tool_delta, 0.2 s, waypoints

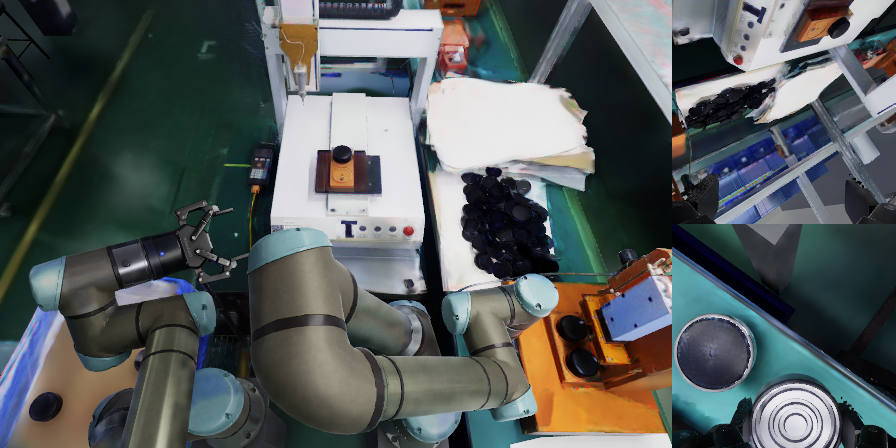R 368 950 267, 0 100 0, -55 0 83, 61. L -179 625 387, 82 27 50, -32 -51 80, 87. Camera 993, 1 84 54, 100 -1 0

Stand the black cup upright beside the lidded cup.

R500499501501500499460 L500500500500500500501
